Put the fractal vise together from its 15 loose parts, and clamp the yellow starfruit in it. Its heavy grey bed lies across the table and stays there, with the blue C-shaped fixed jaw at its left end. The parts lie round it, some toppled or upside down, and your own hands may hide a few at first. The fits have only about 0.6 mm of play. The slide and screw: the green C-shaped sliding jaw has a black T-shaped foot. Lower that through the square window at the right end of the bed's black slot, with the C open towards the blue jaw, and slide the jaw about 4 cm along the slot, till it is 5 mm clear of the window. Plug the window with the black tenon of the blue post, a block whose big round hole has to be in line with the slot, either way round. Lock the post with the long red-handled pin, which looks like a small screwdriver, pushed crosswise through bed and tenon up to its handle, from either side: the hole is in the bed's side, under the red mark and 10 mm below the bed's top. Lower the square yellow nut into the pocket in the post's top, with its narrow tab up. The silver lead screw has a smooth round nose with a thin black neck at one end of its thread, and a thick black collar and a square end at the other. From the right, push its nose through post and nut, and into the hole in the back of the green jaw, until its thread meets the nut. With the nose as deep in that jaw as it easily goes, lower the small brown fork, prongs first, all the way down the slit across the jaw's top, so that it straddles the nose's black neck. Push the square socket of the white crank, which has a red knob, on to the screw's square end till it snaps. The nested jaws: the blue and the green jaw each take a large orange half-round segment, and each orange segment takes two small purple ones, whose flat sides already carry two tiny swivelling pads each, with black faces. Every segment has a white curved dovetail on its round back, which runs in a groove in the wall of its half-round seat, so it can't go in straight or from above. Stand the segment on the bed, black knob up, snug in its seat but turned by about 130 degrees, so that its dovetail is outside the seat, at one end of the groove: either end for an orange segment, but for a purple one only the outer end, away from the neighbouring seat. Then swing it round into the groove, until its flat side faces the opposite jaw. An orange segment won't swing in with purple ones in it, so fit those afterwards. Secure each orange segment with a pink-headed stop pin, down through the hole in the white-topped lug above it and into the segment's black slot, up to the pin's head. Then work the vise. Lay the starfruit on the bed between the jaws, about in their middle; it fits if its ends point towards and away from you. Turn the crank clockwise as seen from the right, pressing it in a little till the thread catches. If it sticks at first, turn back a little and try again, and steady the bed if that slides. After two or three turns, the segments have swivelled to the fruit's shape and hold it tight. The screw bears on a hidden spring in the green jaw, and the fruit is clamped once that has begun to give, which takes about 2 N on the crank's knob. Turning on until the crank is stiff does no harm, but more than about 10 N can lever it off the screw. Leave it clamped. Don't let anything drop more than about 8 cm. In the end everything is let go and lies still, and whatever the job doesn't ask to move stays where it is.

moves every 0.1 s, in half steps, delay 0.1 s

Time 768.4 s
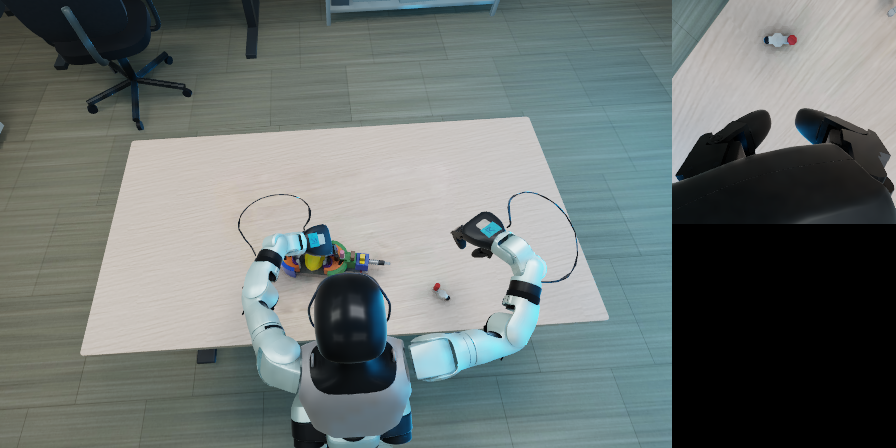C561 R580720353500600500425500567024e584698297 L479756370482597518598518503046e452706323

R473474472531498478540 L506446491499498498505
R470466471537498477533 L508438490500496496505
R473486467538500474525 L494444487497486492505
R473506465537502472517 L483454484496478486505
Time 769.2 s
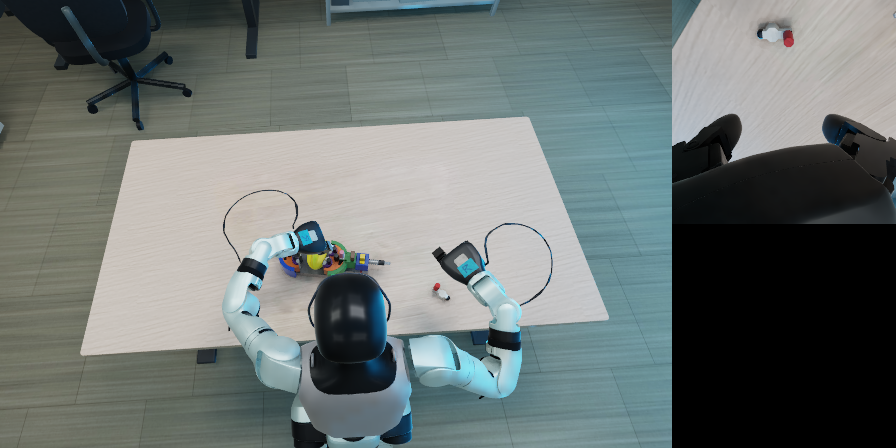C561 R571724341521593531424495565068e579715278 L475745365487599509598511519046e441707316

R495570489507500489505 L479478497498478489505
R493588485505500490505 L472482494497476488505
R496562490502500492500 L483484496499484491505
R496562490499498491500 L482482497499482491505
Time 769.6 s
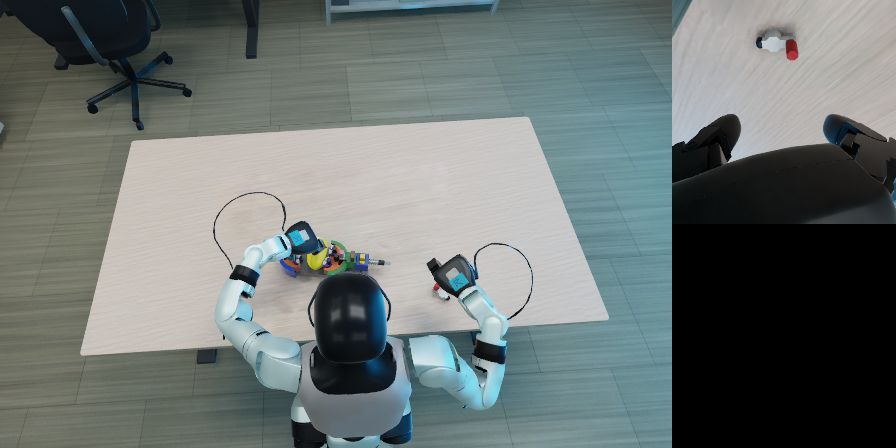C561 R570735340526590536425495566069e571722273 L472743363492600504595506530046e437708312

R494570494500498493500 L478482495498480489505
R494592490 L470482493497474488505
R496566493500498496500 L480482498499482491505
R496566493 L479480497499480491505
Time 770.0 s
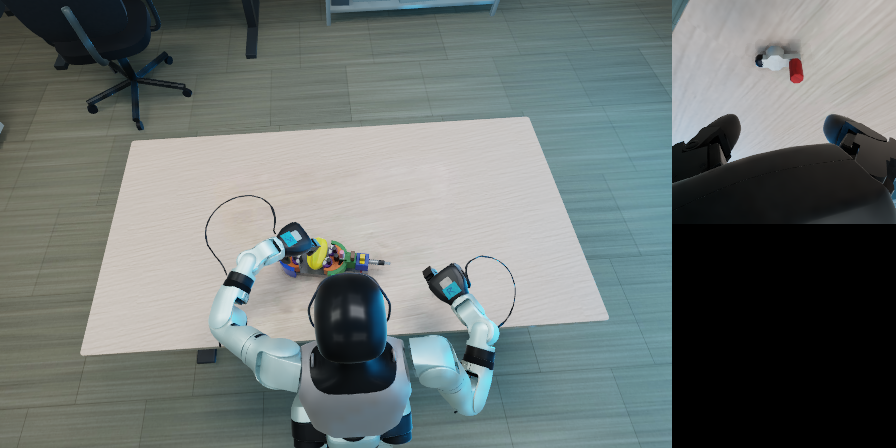C561 R570747339528588538425496566069e566725270 L469742361497600501591502541046e434708308

R494574494501498497500 L471482492495476489505
R493582493 L468482489495472489505
R493572493e502496492 L466478491496470486505
R493562493e511492495 L463476490496468486505
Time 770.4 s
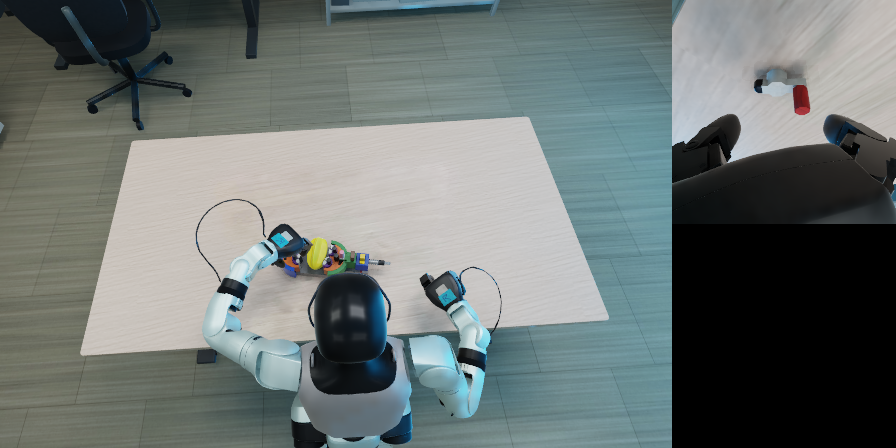C561 R570758339529587539425496566069e563727269 L464741359503600497585499553046e431708304

R491540494 L458476489495464484505
R490522495 L457474487495462484505
R492508495 L456472485494460483505
R492506495e518486496 L454470486494460483505
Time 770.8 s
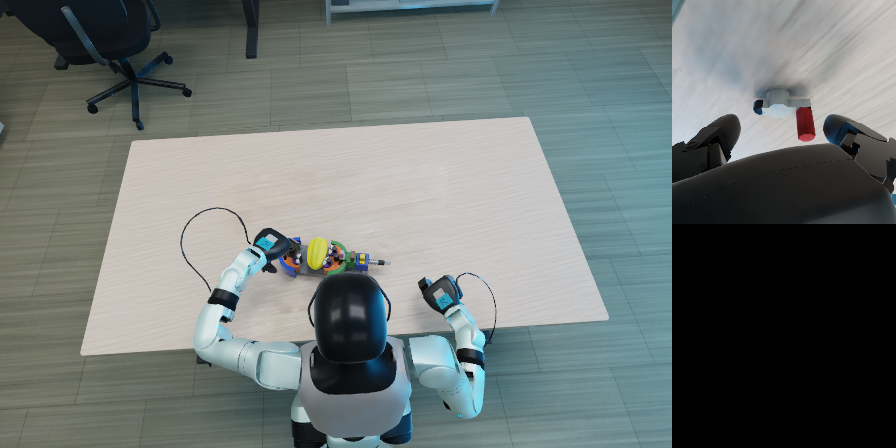C561 R570763338529588539425496566069e565726269 L458739356513599492572496569046e428707297

R492504495e523482495 L458472489497460483505
R489506493 L458474489495462484505e490492464
R491504496 L458472489495462484505e490492464
L455470488495462484505
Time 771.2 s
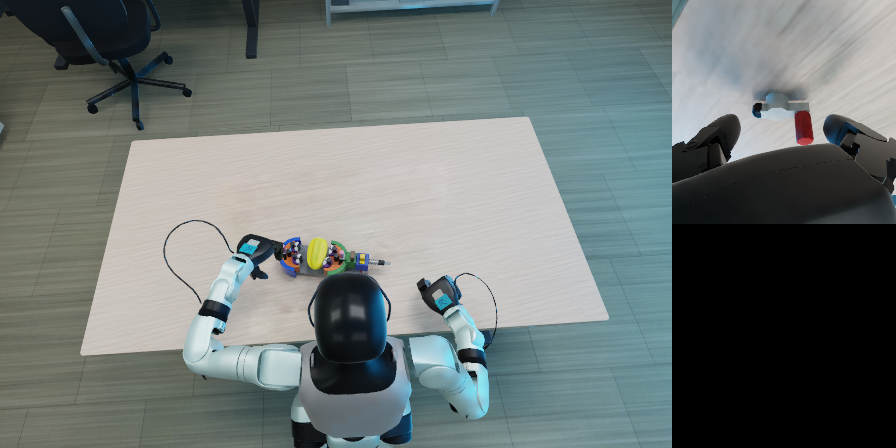C561 R569764338529588539424497565069e568724269 L450737352525596490553495585046e425705290

Re523482500 L453472485496462486505
Re526480500 L452470487496460486505
L454470491496462486505
R497504499 L458470493497466488505
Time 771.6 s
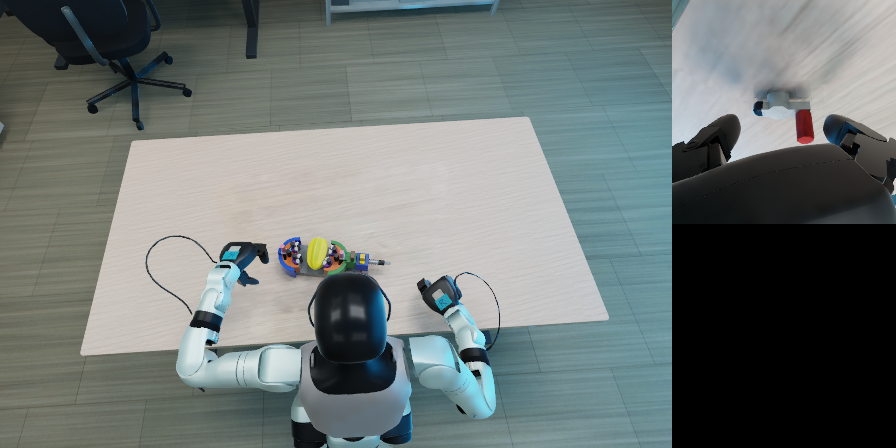C561 R569764338529587539424497565069e570722269 L443735348537593491531497595046e424703284

L465476493499474491505
L472478494500478496505
Re518486503 L476480496500482496505
Re518484503 L476482496499484498505
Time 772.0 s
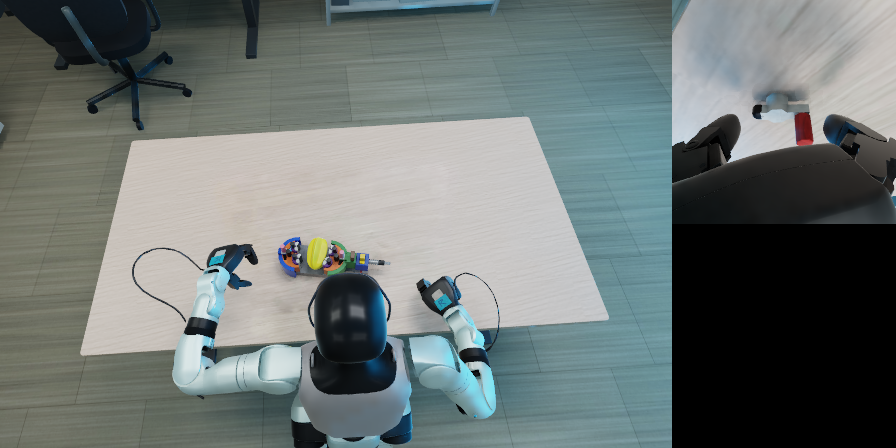C561 R569764338529588538424497565069e570722269 L438733346545589495515498599046e423702280

L478484495499486498505
L482488497498488501505
L482488497499490498505
L481490495497488499505
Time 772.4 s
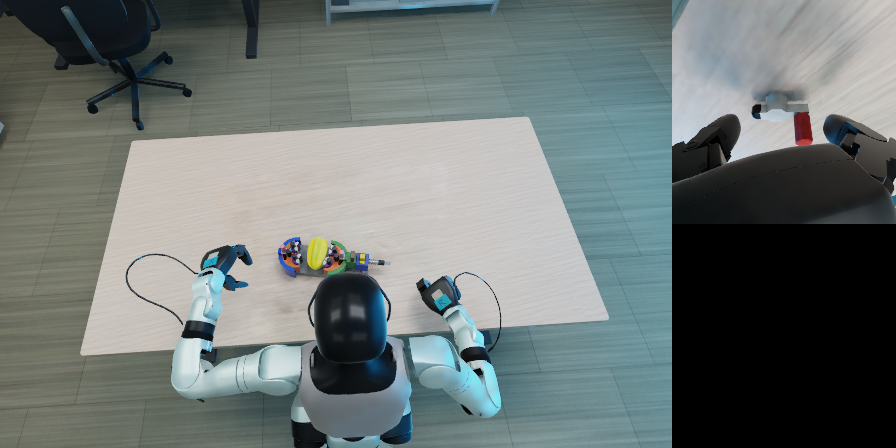C561 R569764338529588538424497565069e572720270 L436732345548588497507499600046e423701279

L483490496500490500505
L489492497499494503505
Re510490501 L493492500501498502505
Re510492501 L493494500499500503505
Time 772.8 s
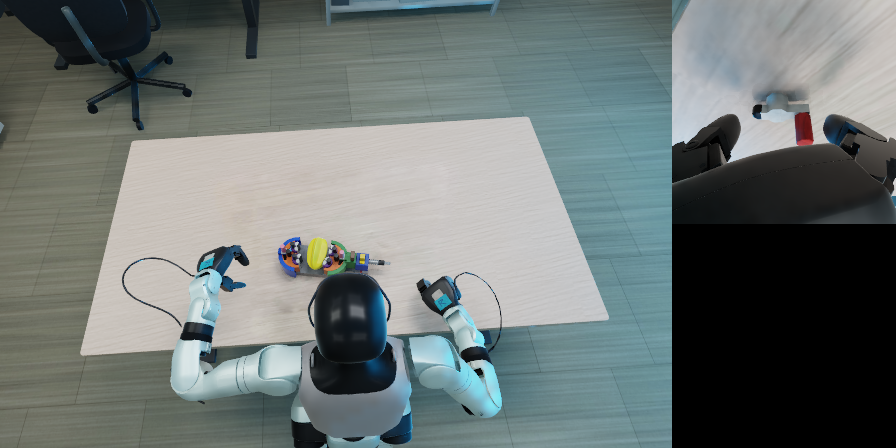C561 R569764338529588538424497565069e572720270 L434731345549587499503500600046e423701278

L494494501500500504505
L494496501500500504505
L496496500502500503505
L496496500501500502505
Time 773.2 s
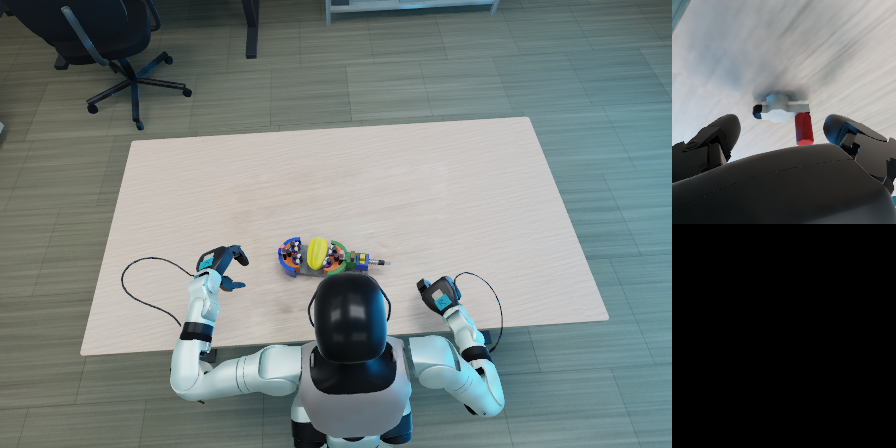C561 R569764338529588538424497565069e573719270 L434731345549587498503500600046e423701278

L498498501501500502505
L500498500501500502505
L500500500500500500505
L500500500500500500505
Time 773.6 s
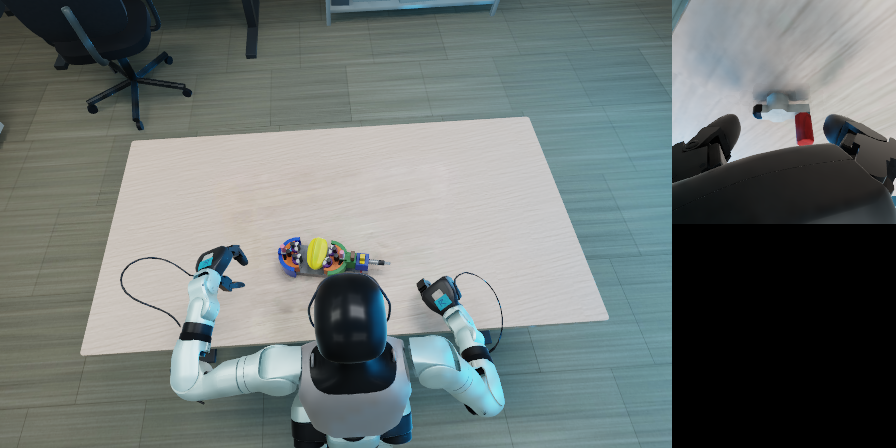C561 R569764338529588538424497565069e573719270 L434731344549587499503500600046e423701278

L498500501500500500505
L498500501500500500505
L500500500500500500505
L500500500500500500505
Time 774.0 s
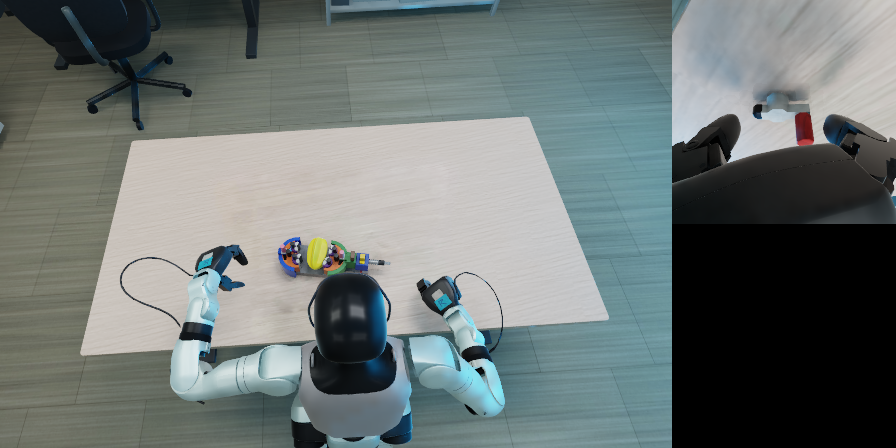C561 R569764338529588538424497565069e573719270 L433731345549587499503500600046e423701278

L500500500500500500505
R503504501 L500500500500500500505
R505510504 L500500500500500500505
R505516509 L500500500500500500505
R506516510 L500500500500500500505
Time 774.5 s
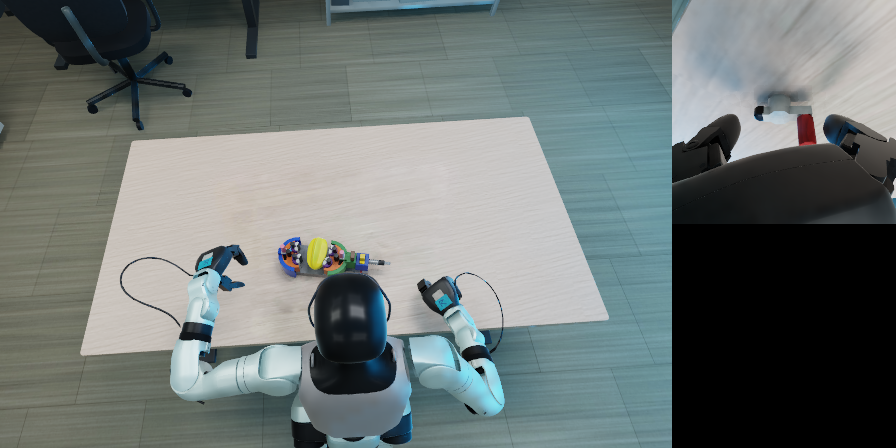C561 R569765338529588538424497565069e573719271 L433731345549587499503500600046e423701278

R504518507 L500500500500500500505
R503514505 L500500500500500500505
R503514505 L500500500500500500505
R503514505e507498515 L500500500500500500505
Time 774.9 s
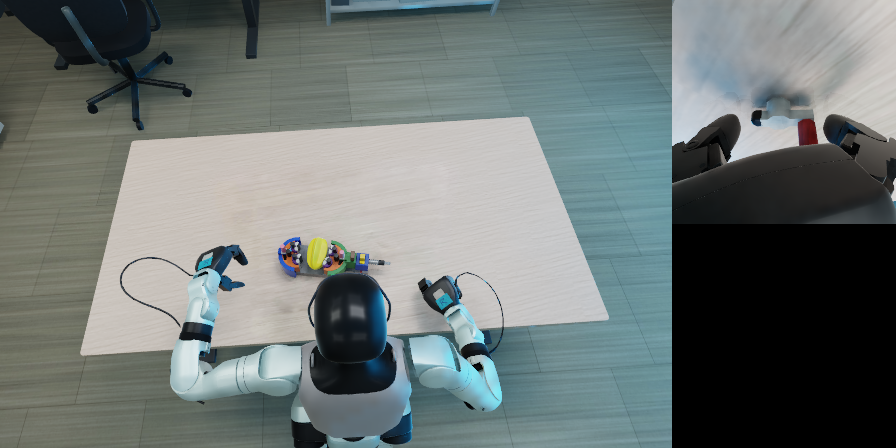C561 R570768339529588538425497566069e573720273 L433731345549587499503500600046e423701278

R501514506e507496515 L500500500500500500505
R500510504 L500500500500500500505
R499508506
R499504503502500499469
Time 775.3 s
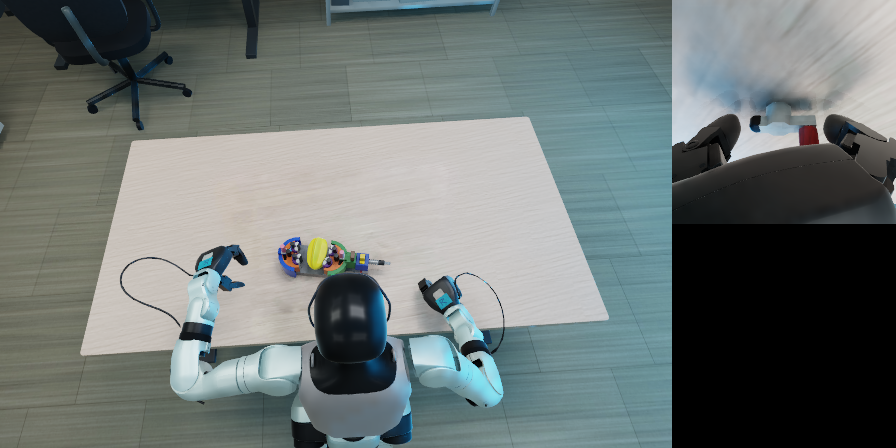C561 R571770340530588538424498565069e574720275 L433731345549587499503500600046e423701278

R499500503502500499469
R499498503502500499477
R497500502502498499491
R498500501502498499491
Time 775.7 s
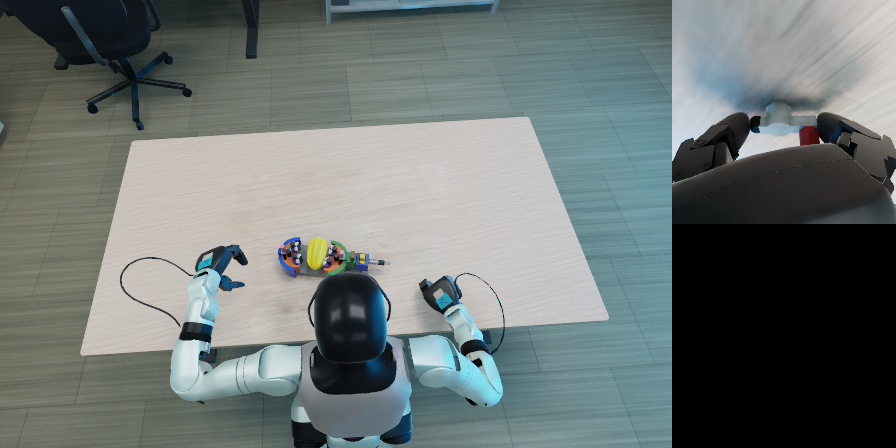C561 R571770340530587538425498566054e574720275 L433731345549587499503500600046e423701278

R498500501500498500491
hold
hold
hold
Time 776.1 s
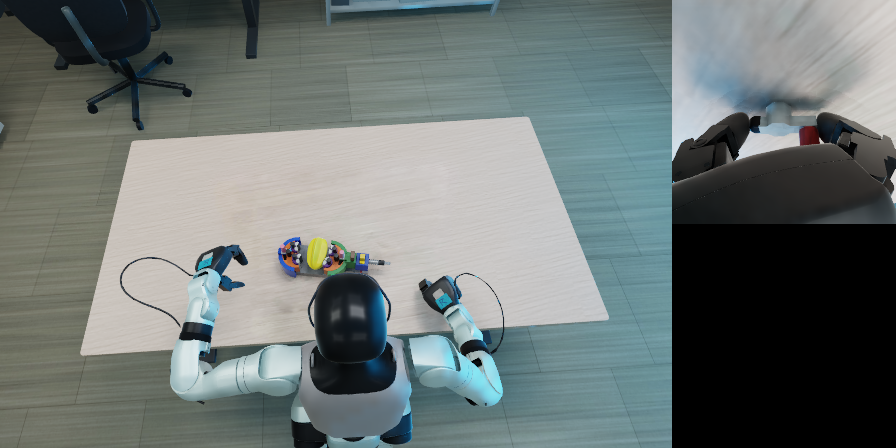C561 R571770340530588538424497565054e574720275 L433731345549587499503500600046e423701278

hold
R500492500
R498482501
R494464506495506508490
R490452511492512514490
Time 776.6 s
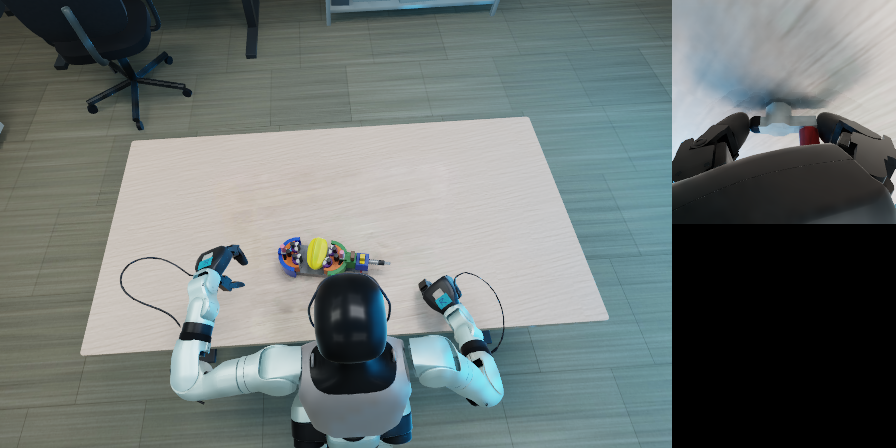C561 R571769340530588537424499565054e574720275 L433731345549587499503500600046e423701278

R483454515487520525490
R477460516483524529490
R476470517479526531490
R476476517479524531490
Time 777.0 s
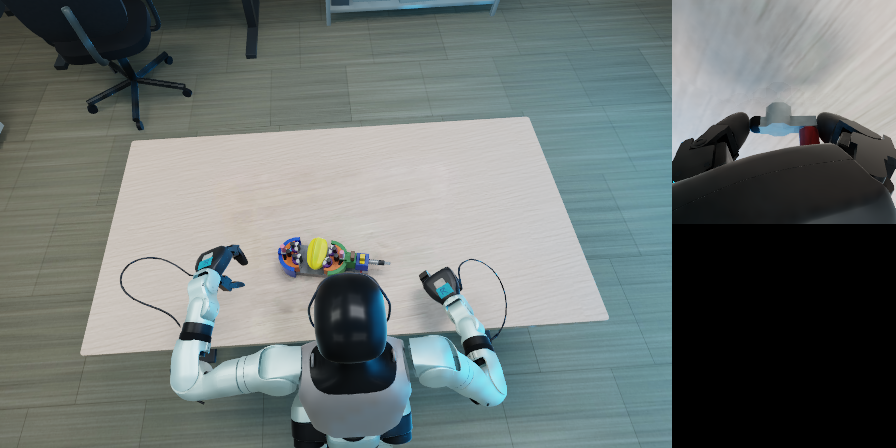C561 R568763342523594526432496573054e575719275 L433731345549587499503500600046e423701278

R476482517479526534490
R474486516479526534490
R473488517477526535490
R476488517477526535490
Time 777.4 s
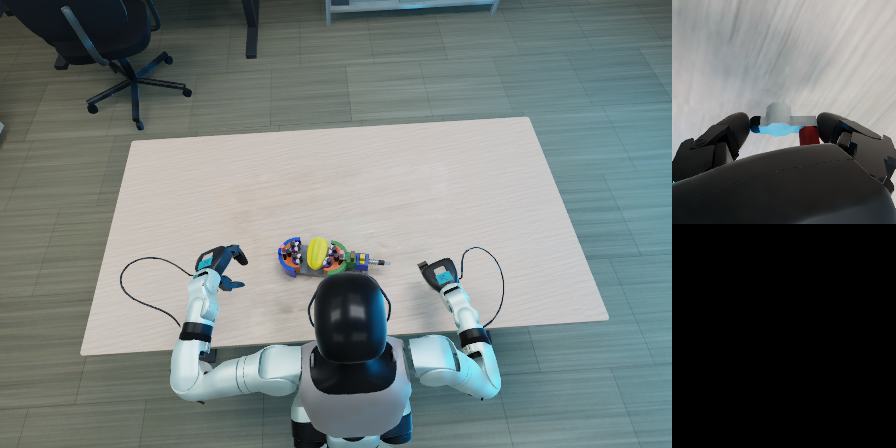C561 R564760345508599511445495583054e574721279 L433731345549587499503500600046e423701278

R477490516476528534490
R479494515476528534490
R477496516478528533490
R477496516478526533490
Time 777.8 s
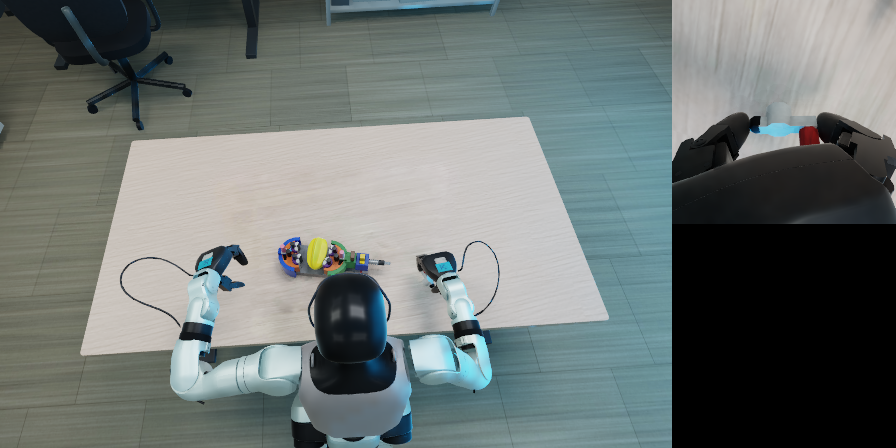C561 R560759348490599497459499591054e571724284 L433731345549587499503500600046e423701278

R477496516478526533490
R477496516478526533490
R477498516478526533490
R477498516478526533490
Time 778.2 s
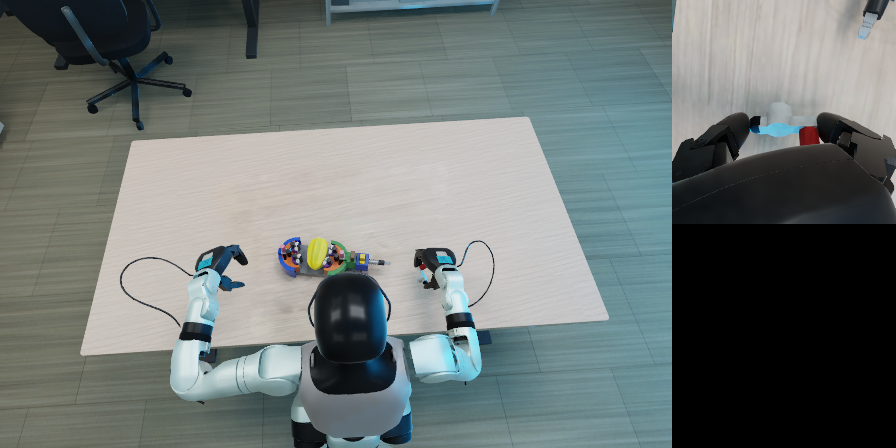C561 R556759351471595487474505597054e567726289 L433731345549587499503500600046e423701278

R477498516478526533490
R476498517478526533490
R476498517478526533490
R476500517478524533490
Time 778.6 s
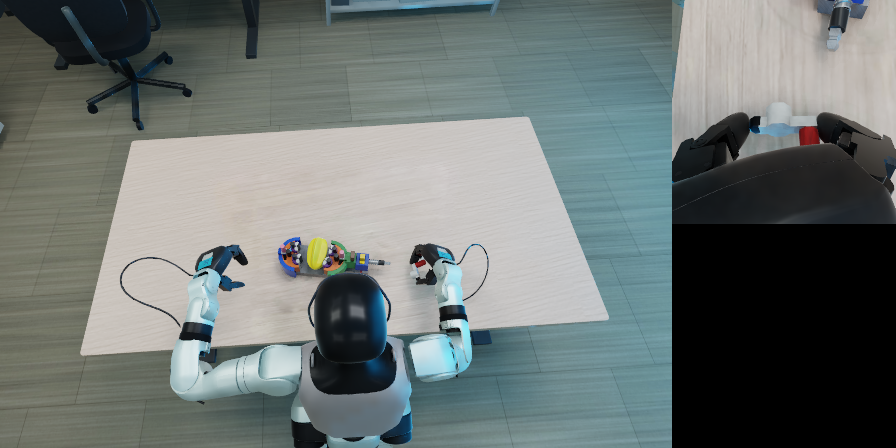C561 R552759353451585481488515598054e563727294 L433731345549587499503500600046e423701278

R476500517478524533490
R476500517478524533490
R473500517478524533490
R473500517477524531490
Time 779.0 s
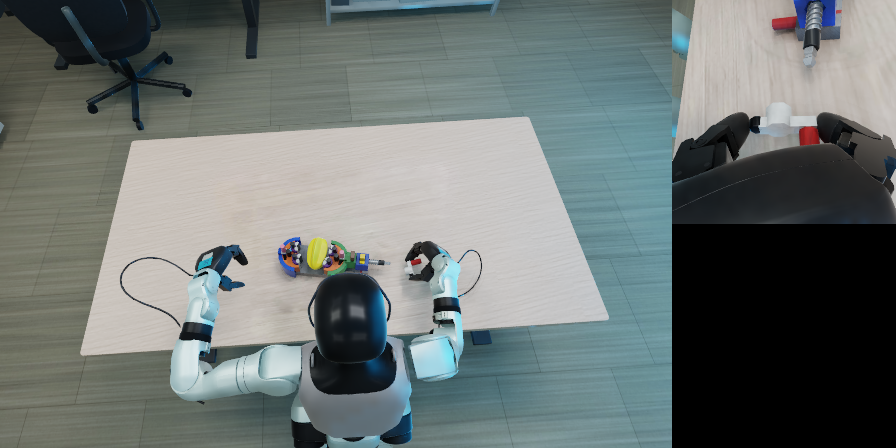C561 R548760356434572479499527596054e560728299 L433731345549587499503500600046e423701278

R473500517477524531490
R476502517480522529490
R481500512487514520490
R483500511490510518490
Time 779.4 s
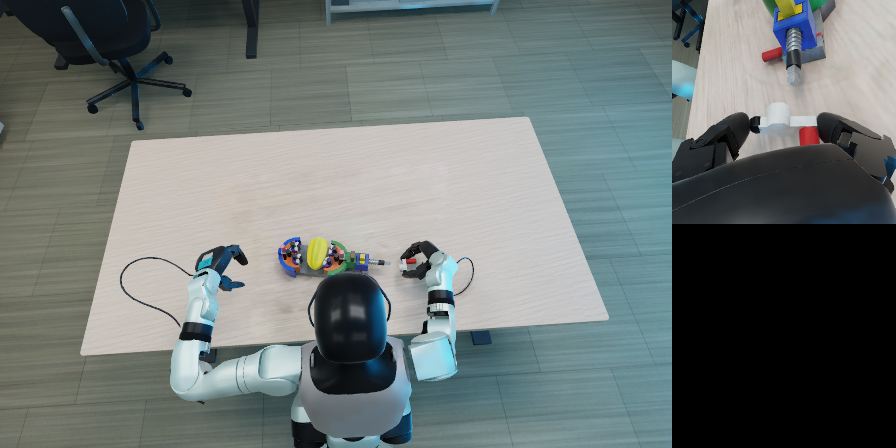C561 R544761358420557482508540591054e556727304 L433731345549587499503500600046e423701278

R481500512492510517490
R478502514490510518490
R483500511494508513490
R485500509495506510490
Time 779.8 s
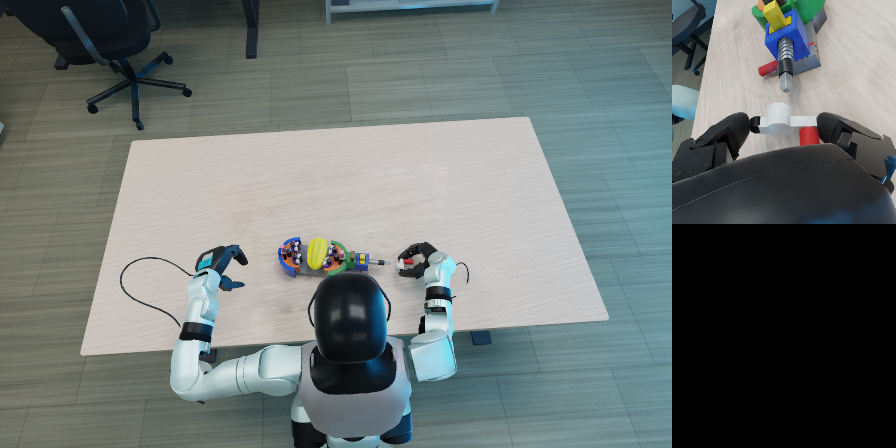C561 R542762359414548484511547587054e555727306 L433731345549587499503500600046e423701278

R485500509496504512490
R485498509498502508490
R488494507
R488492507
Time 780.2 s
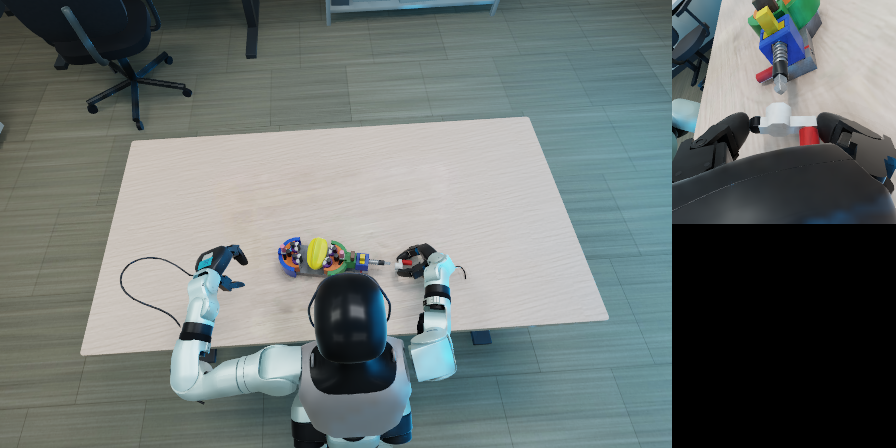C561 R541763360411544486512551585054e554726307 L433731345549587499503500600046e423701278

R490490506
R490490506
R490490506
R491492505
R492496503
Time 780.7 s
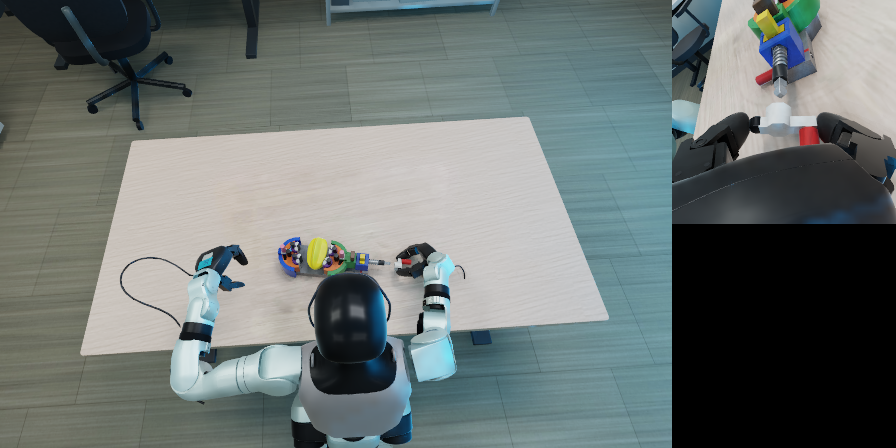C561 R541762360411543487512551585054e554726307 L433731345549587499503500600047e423701278

R497498502
hold
hold
hold
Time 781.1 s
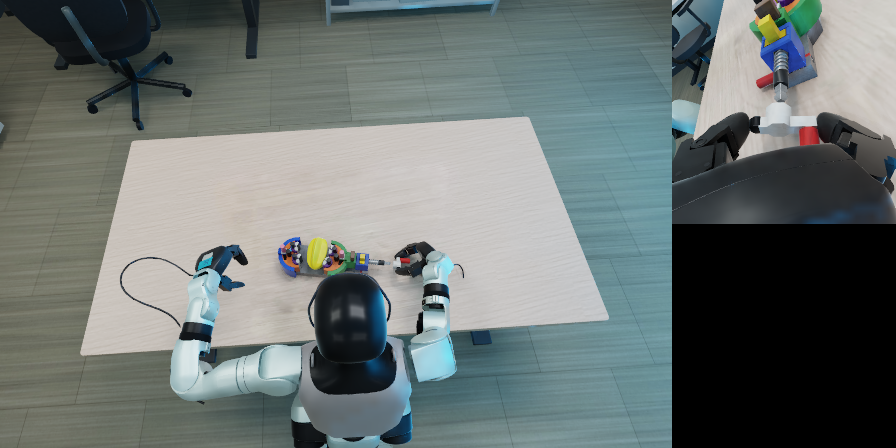C561 R540762361411543486511550586054e553726308 L433731345549587499503500600047e423701278

hold
R498500501497496502490
R496498500496492505490
R491500501496494505490
R489502497
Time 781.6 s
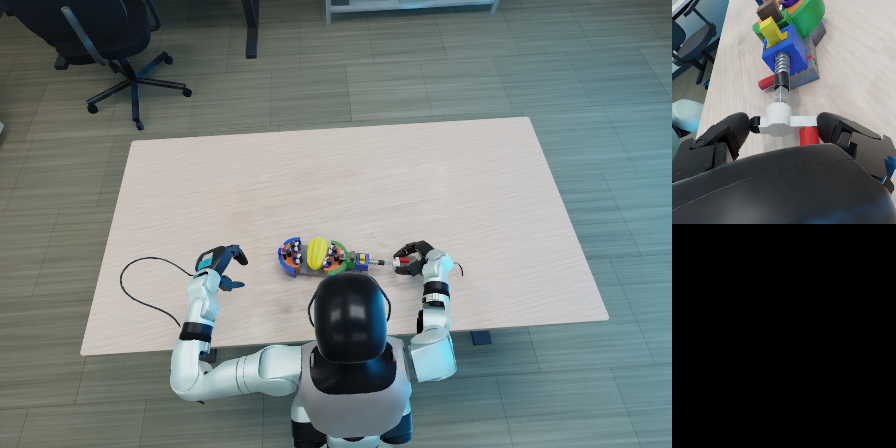C561 R539761361411542483508551586054e553725309 L433731345549587499503500600047e423701278

R488500500
R488500500
R493500500
R494500501
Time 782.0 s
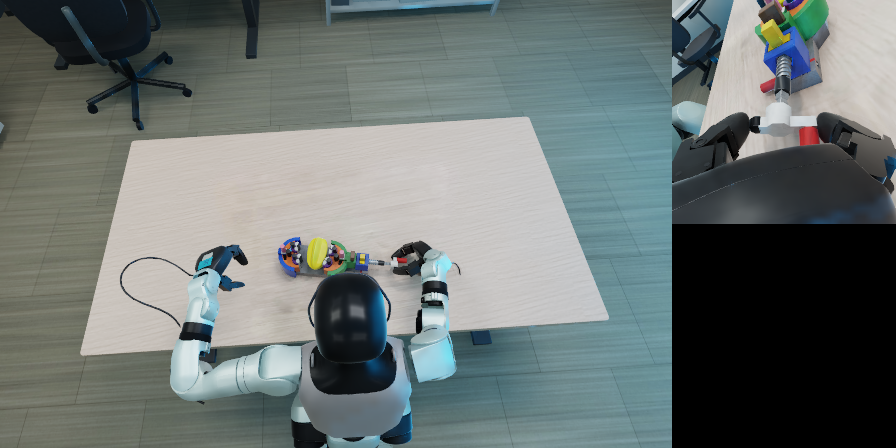C561 R538762361410540482506552585054e553725309 L433731345549587499503500600047e423701278

R494500501
R496502500
R493502500
R491500501
